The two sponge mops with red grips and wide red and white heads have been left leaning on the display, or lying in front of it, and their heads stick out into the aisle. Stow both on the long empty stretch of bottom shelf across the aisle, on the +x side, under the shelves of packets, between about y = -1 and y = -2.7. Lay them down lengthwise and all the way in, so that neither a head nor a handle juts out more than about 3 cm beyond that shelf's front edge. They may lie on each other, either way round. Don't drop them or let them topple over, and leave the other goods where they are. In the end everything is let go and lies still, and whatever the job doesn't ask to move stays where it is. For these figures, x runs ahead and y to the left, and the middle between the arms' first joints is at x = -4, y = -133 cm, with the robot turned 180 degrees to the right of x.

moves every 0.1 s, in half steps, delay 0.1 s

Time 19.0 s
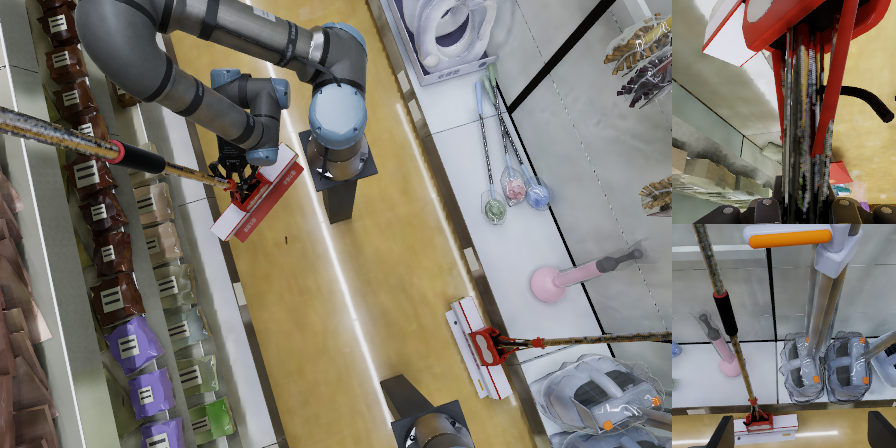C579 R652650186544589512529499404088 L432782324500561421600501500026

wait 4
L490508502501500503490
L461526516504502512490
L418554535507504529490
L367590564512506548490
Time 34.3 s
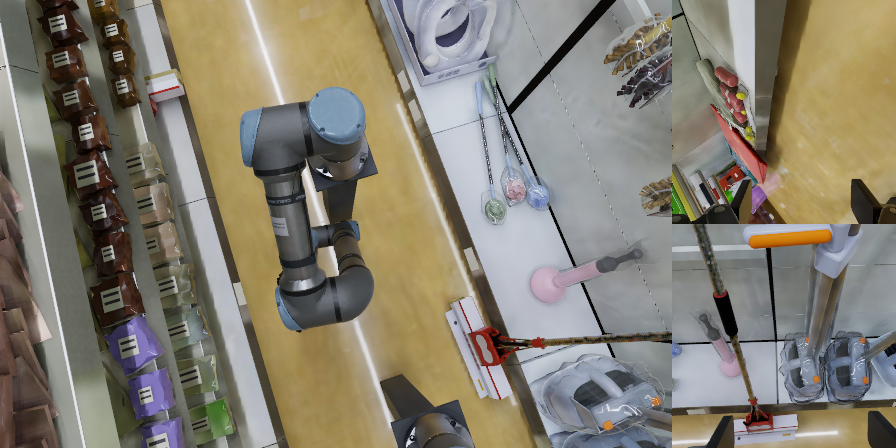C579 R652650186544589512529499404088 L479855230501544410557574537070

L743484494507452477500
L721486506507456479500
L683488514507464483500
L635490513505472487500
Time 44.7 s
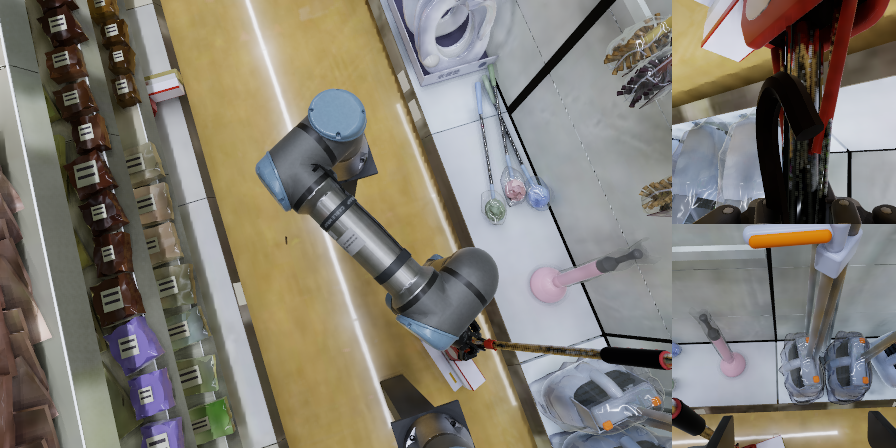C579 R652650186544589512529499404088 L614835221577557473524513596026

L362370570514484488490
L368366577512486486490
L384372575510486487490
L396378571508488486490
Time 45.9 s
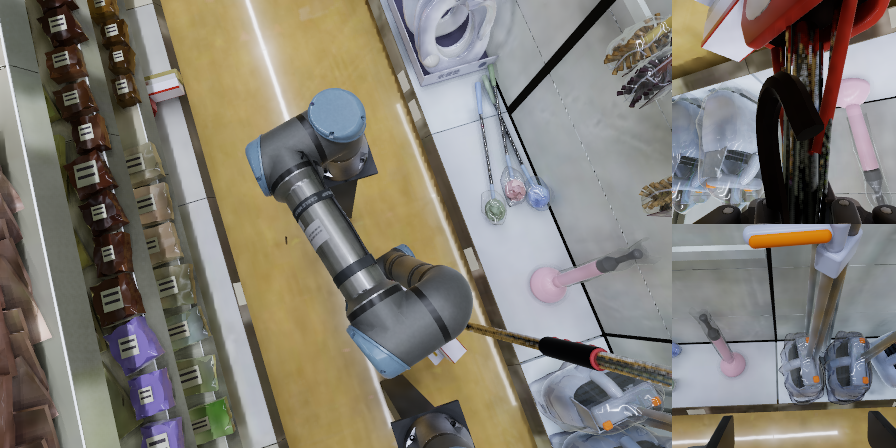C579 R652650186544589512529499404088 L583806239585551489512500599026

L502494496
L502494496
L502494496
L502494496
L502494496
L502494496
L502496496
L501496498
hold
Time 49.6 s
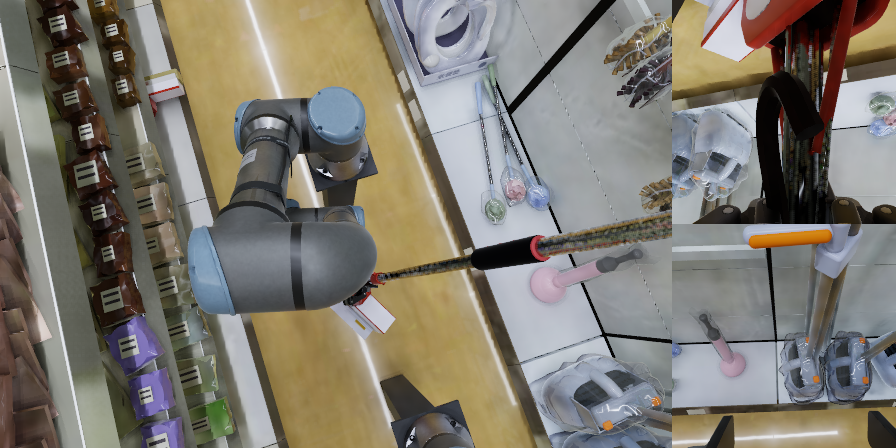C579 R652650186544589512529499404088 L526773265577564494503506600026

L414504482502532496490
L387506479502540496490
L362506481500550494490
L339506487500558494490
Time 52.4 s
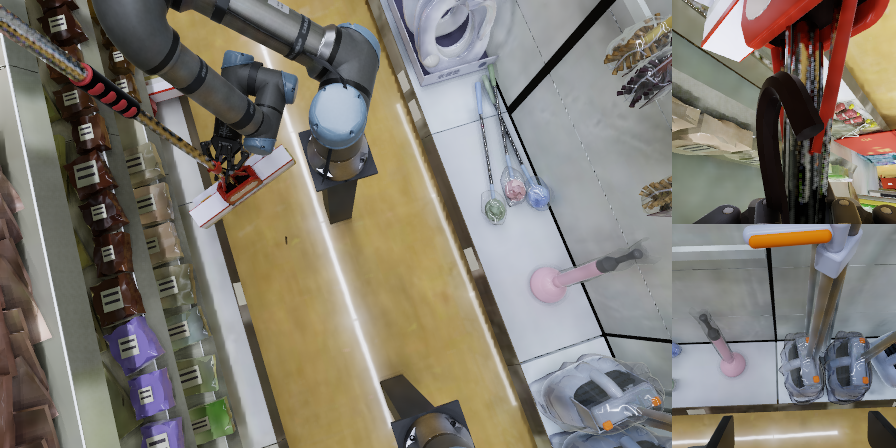C579 R652650186544589512529499404088 L422775333478550416597503477026

hold
hold
L494510508503502503490
L475528529508504512490
L450556562520508526490
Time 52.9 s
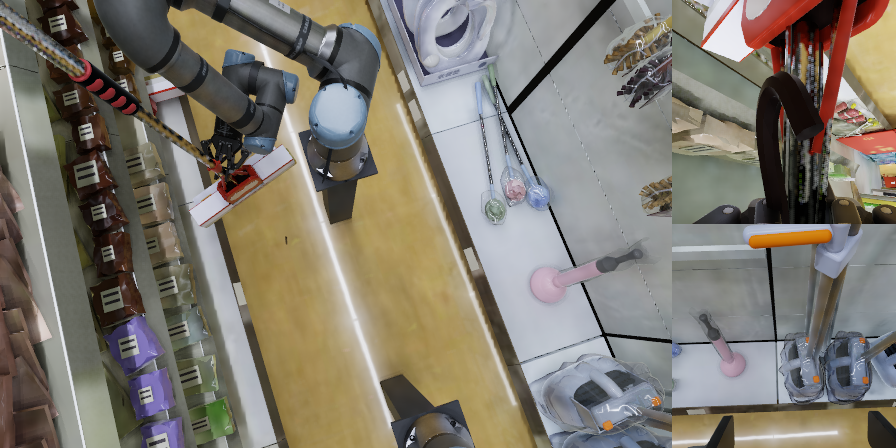C579 R652650186544589512529499404088 L422775334477549416597503476026

L424588605531514541490
L402620650546520556490
L392644695558528568490
L416618664550524556490
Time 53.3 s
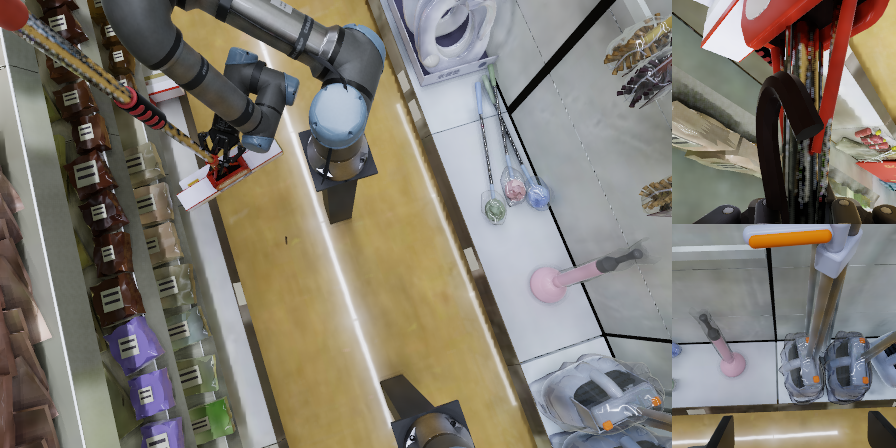C579 R652650186544589512529499404088 L412787347463555425593525472026

L424630696560528560490
L441636725570532562490
L458610684558528548490
L476616713569534553490
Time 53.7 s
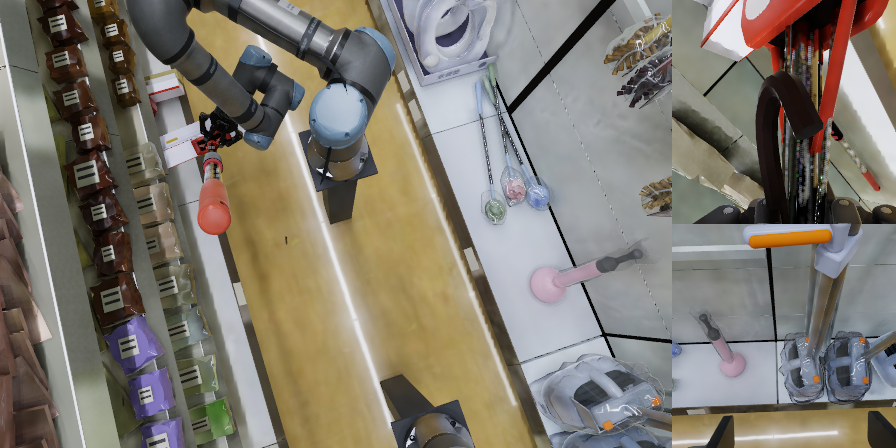C579 R652650186544589512529499404088 L404800368443559443581550471026

L501616730578538552490
L509592686565532542490
L533592700574536542490
L558584698577540539490
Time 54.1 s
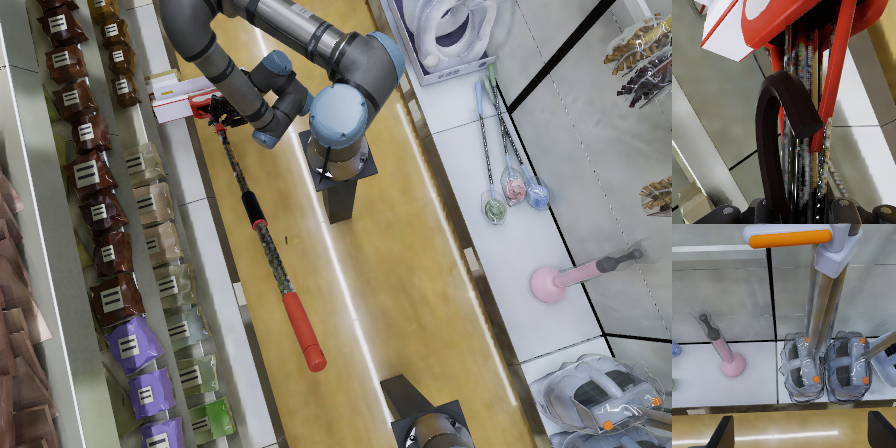C579 R652650186544589512529499404088 L402815395423557472563575480026

L582580697580544538490
L597570682577544534490
L598556649568540529490
L583538608552532520490
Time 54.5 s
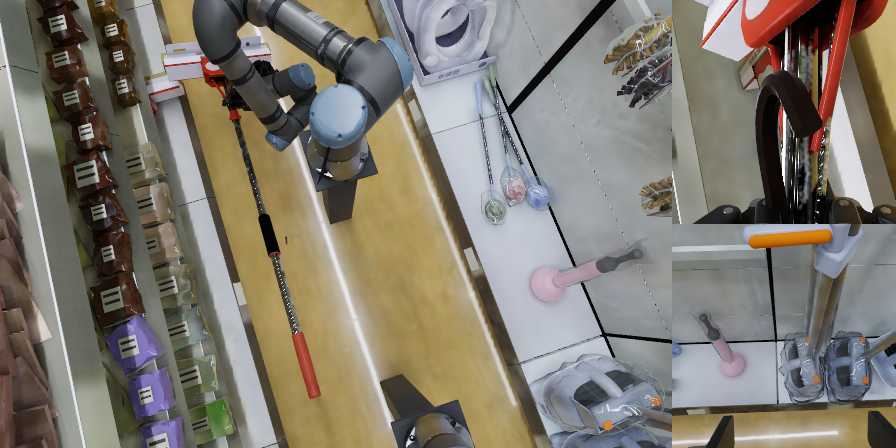C579 R652650186544589512529499404088 L411824418412548503548588496026

L558524568534522512490
L536512539521512507490
L520506519512506503490
L510502508506504502490
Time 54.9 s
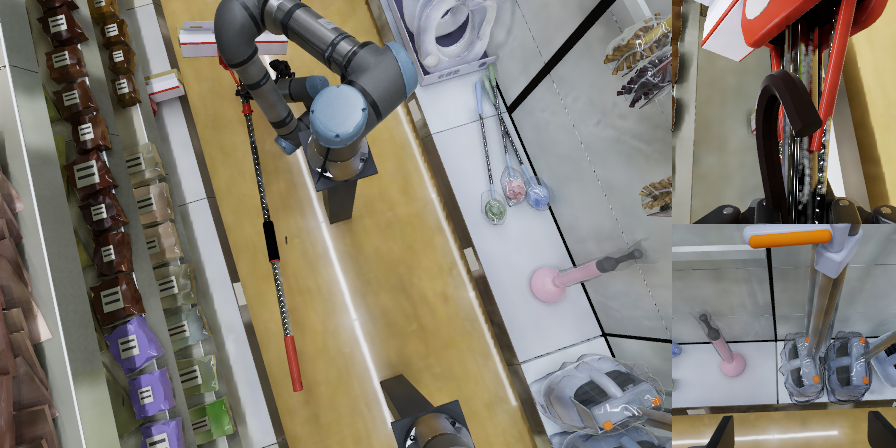C579 R652650186544589512529499404088 L418827426411542517544590505026

L505502504
hold
hold
hold
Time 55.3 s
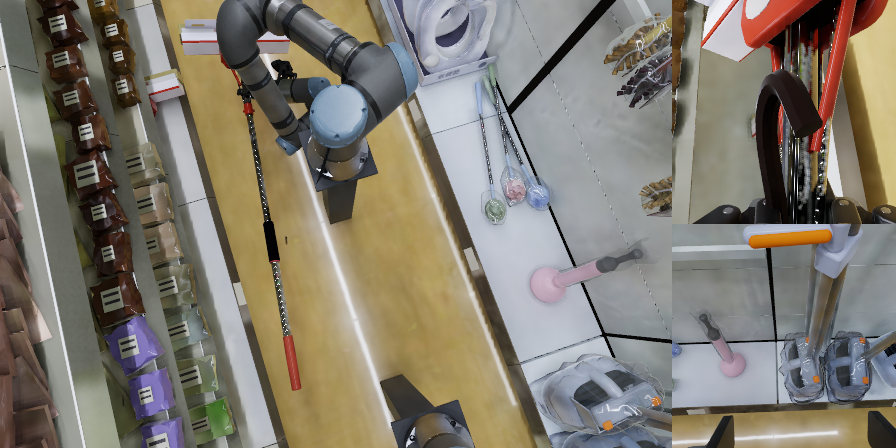C579 R652650186544589512529499404088 L419827427411542518543590505026

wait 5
L487508501501498498490
L450528505502496496490
L393558507506494492490
L323590504509492489490
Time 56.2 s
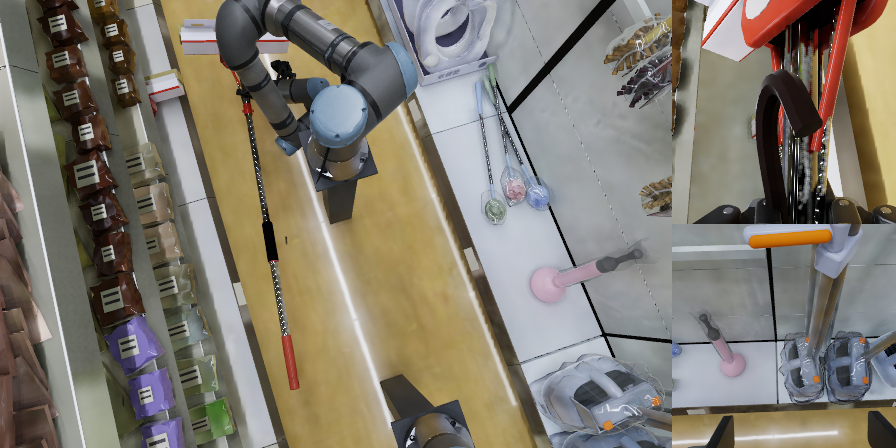C579 R652650186544589512529499404088 L417828427411542519543590506026

L252612487514490486490
L288594483513492490490
L244596454515490489490
L310568457512494492490
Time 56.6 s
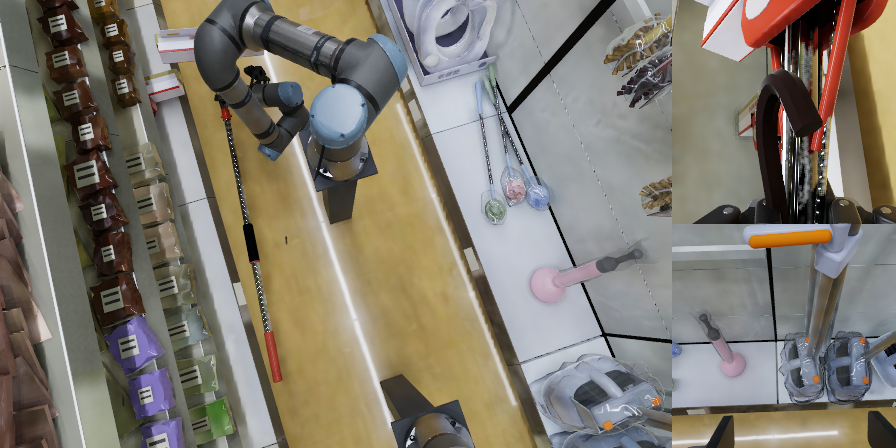C579 R652650186544589512529499404088 L393840427412545517547587512026

L265570423514492493490
L230568383518490492490
L277552396515492495490
L259546360517490496490
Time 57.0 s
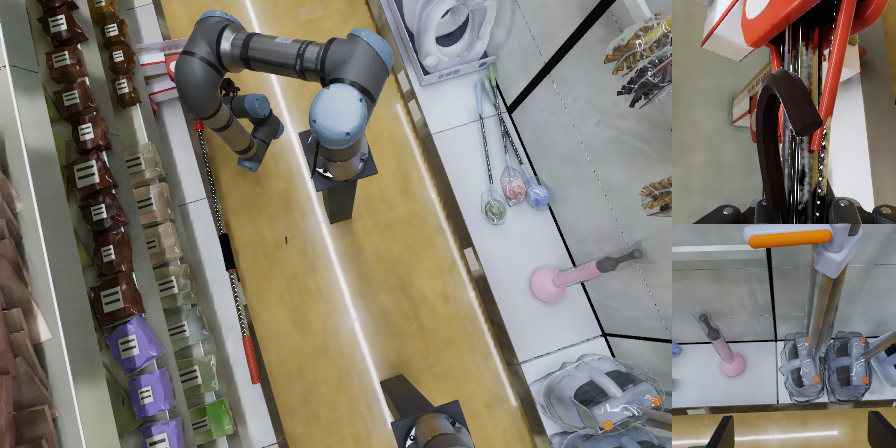C579 R652650186544589512529499404088 L365849419413547517550585519026

L327530391512494498490
L321526369513494499490
L335518361512494498490
L362514375511494500490
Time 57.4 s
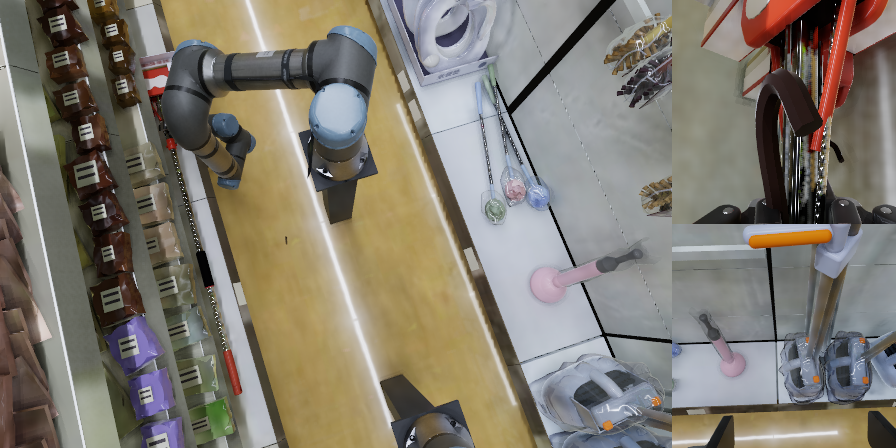C579 R652650186544589512529499404088 L341853404413547517550583526026

L400508406507496499490
L440506440
L467504469
L485502485
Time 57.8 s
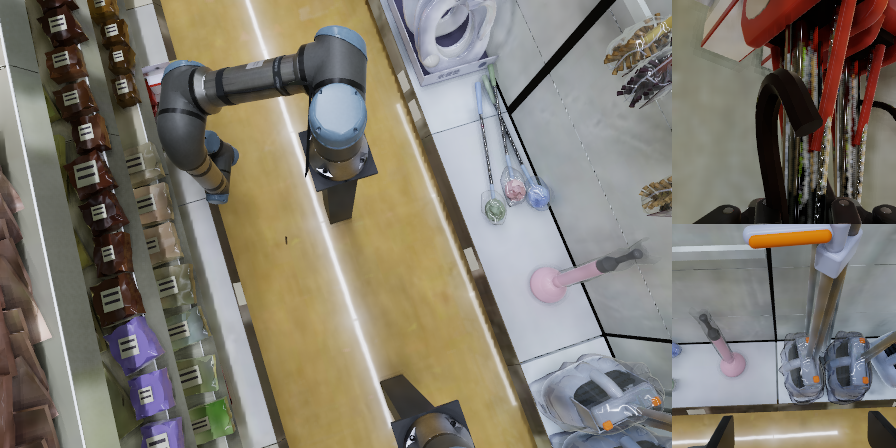C579 R652650186544589512529499404088 L327854392413546517549582529026

L493502495
hold
hold
hold
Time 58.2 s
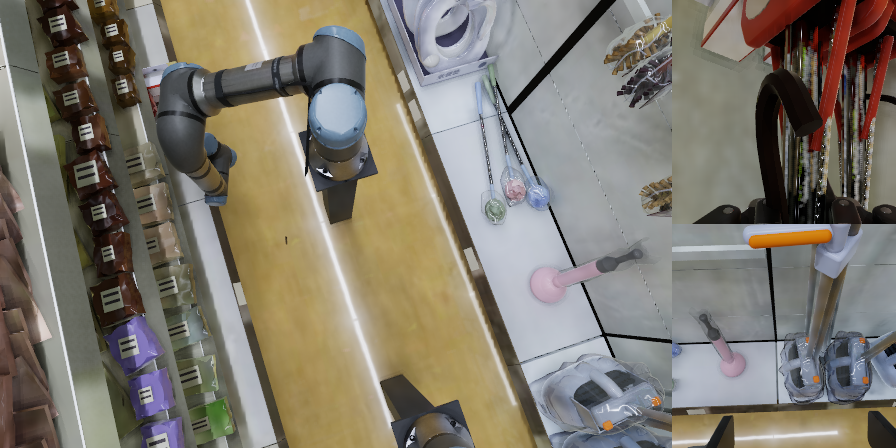C579 R652650186544589512529499404088 L326855391413546517549582530026

hold
L488504497
L477506493
L467510491503500497490
L468516489503500493490
L470522489504500491490
L479530493505500489490
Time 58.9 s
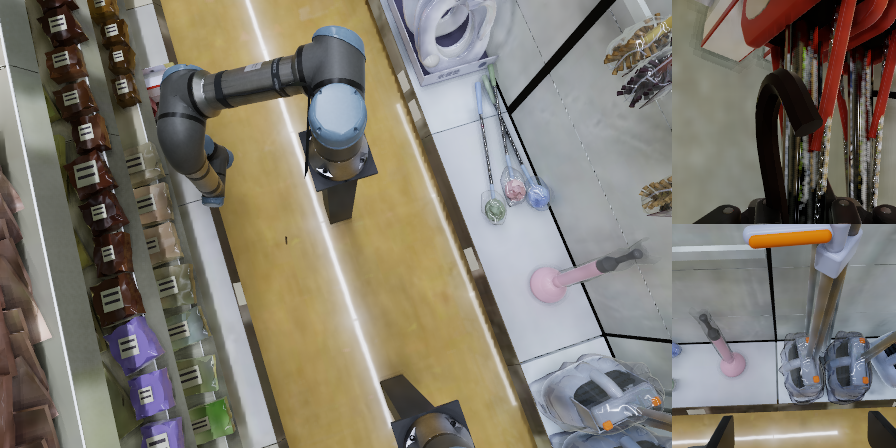C579 R652650186544589512529499404088 L323856390414547518550581530026

L486534496504500491490
L493530497503500493490
L496520498502500494528
L498512499502500496528
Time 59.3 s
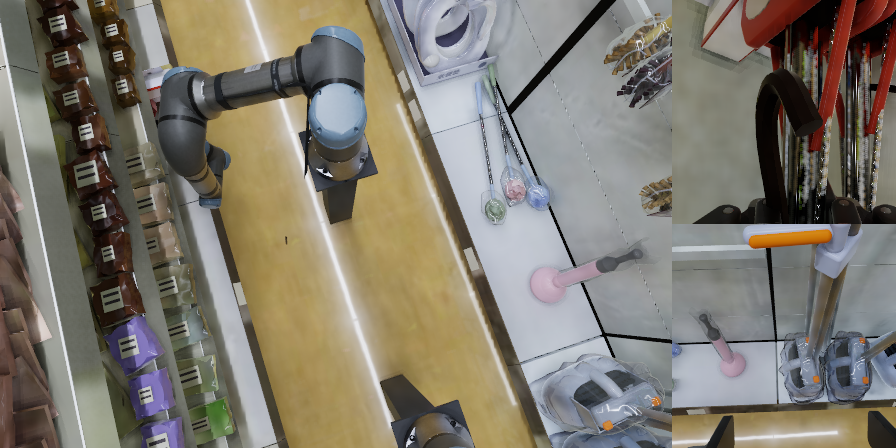C579 R652650186544589512529499404088 L321859389416550518554578531026

L500506500501500498528
L500504500500500500528
L500502500500500500526
L501502498500500500510
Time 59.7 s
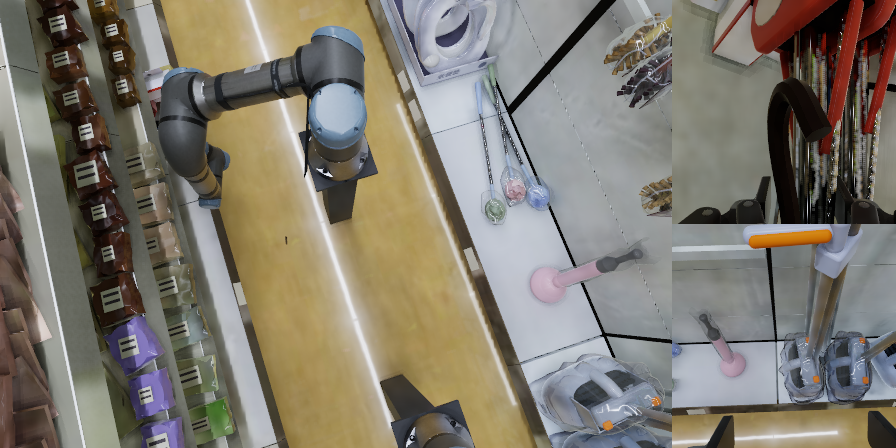C579 R652650186544589512529499404088 L320860389416551519554578532054

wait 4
L503502499
hold
hold
L513496499500500500516
L523490497500500500516
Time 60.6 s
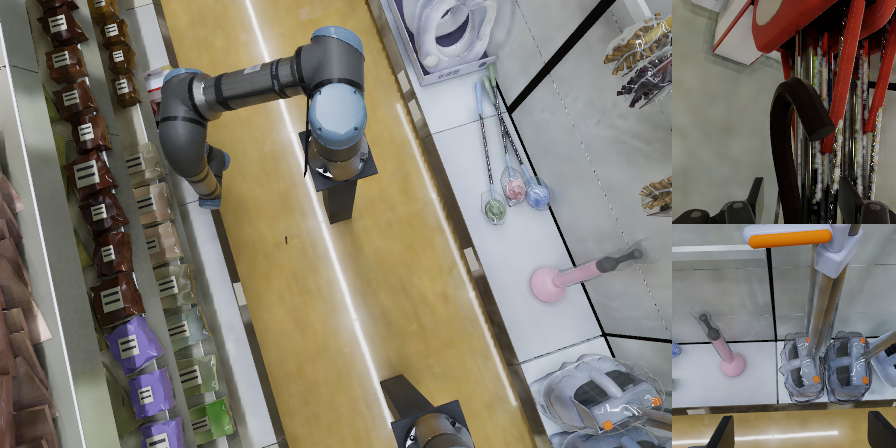C579 R652650186544589512529499404088 L320860389416551519554578532054

L530484495500500500516
L534476492500500500516
L534472491500500500506
L536470491
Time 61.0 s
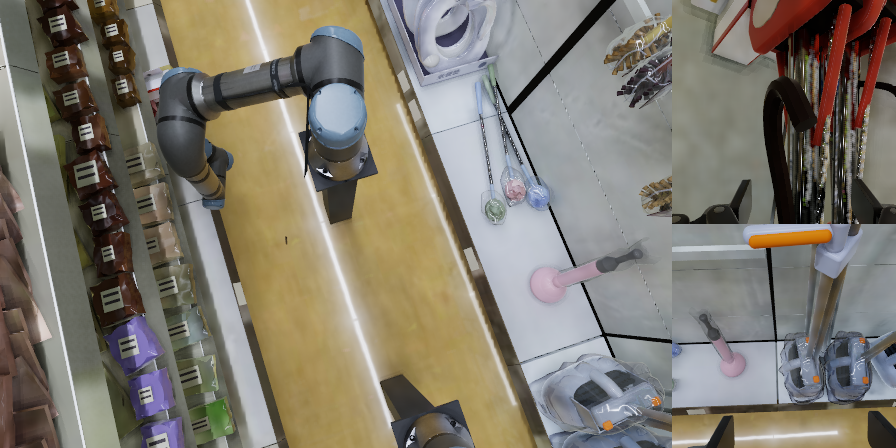C579 R652650186544589512529499404088 L325859388416551519555578532070

L538470492
L534472492
L524478495
L512484496
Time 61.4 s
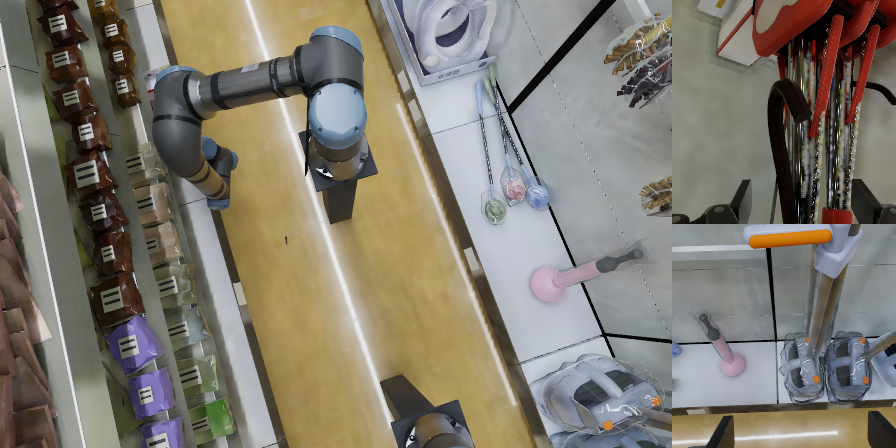C579 R652650186544589512529499404088 L329856387416551519555577532070

L505490498
L500492500
L498494499
L497494501
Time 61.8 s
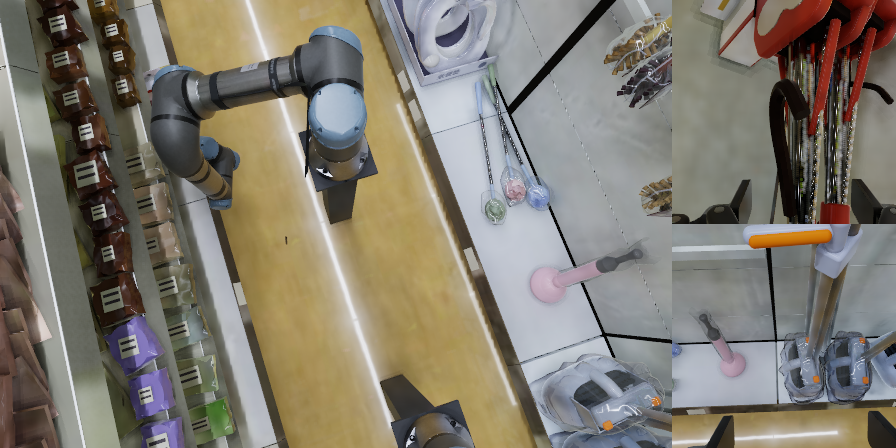C579 R652650186544589512529499404088 L330856387416551519555577532070

L496494500
L496496500
L496496500
L496496500
L496496500
L496496500
L497496501
L497496501
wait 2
L520498519
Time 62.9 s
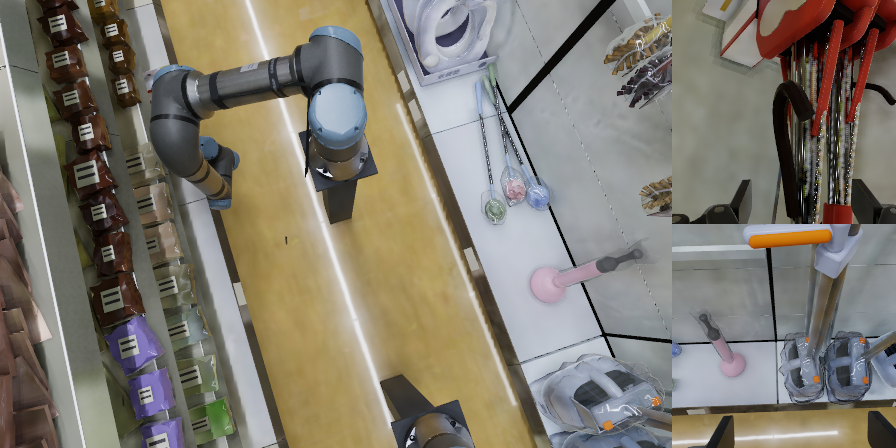C579 R652650186544589512529499404088 L330855387416551519554578532070

L576492562
L648480612
L715464644
L687466622
L698456611
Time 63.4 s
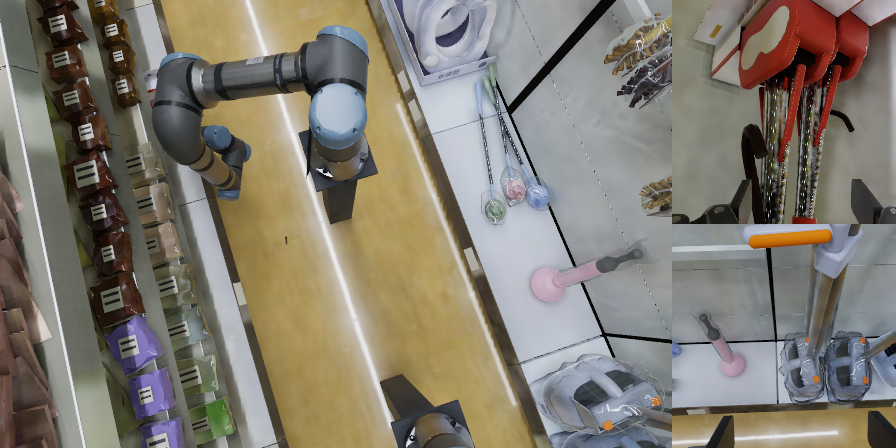C579 R652650186544589512529499404088 L344853398416551519554578532070

L665458582
L621468557
L579478535
L544488519
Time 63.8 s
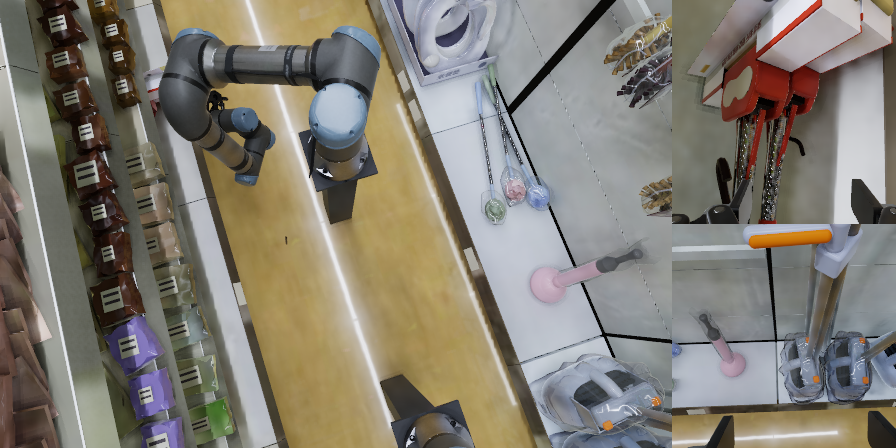C579 R652650186544589512529499404088 L365848410416551519554578532070

L523494507
L512498503
L504500500
hold
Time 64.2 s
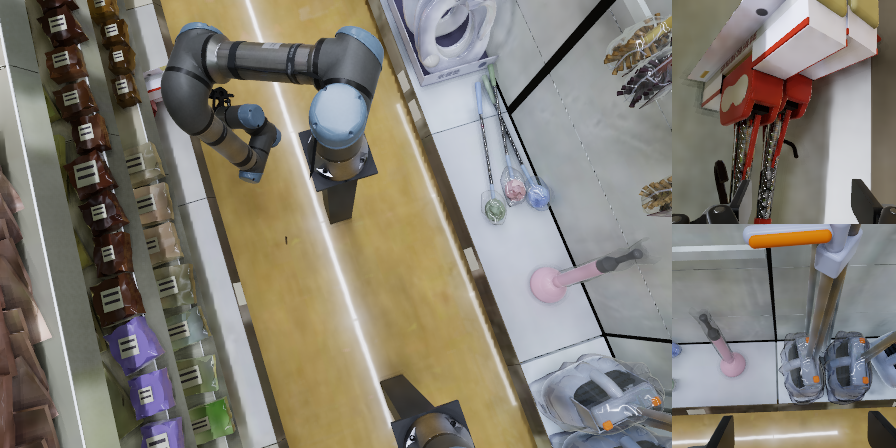C579 R652650186544589512529499404088 L368847411416551519554578532070

hold
hold
hold
hold
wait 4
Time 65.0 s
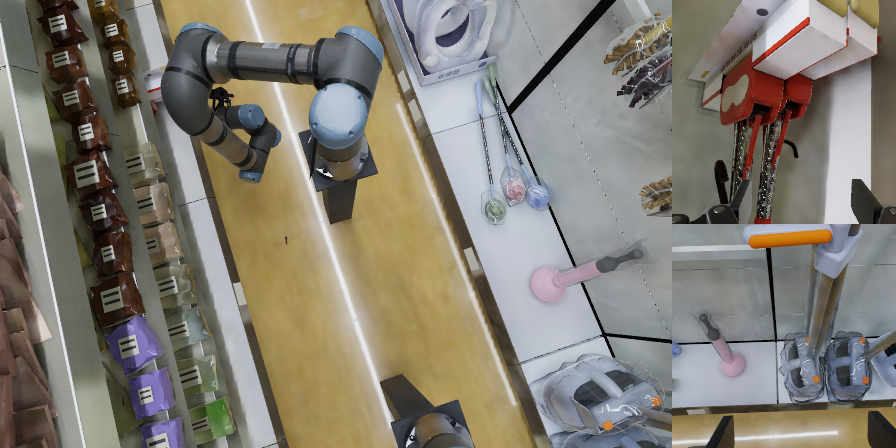C579 R652650186544589512529499404088 L368847411416551519554578532070

hold
hold
hold
hold
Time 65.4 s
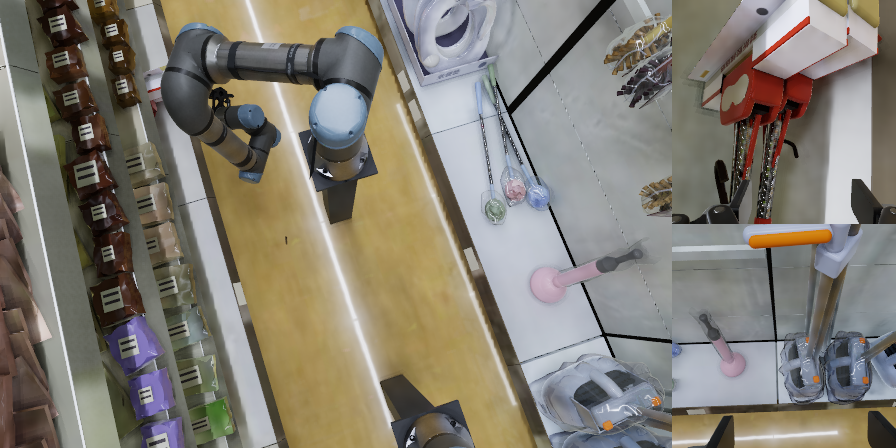C579 R652650186544589512529499404088 L368847411416551519554578532070

done
